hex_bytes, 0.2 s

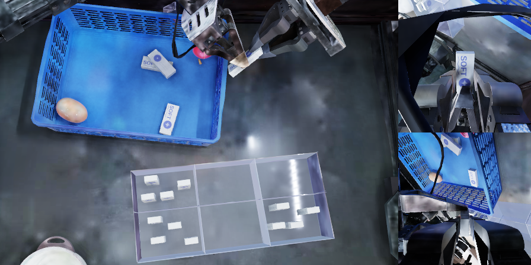R 115 544 273, -70 65 -30, 71 58 -39, 9. L 91 553 262, 71 58 -40, -1 58 81, 19. Camera 729, 4 97 24, 100 -4 0

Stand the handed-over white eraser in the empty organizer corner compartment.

8048048057FF7F5808FFF800800800804808801FFF
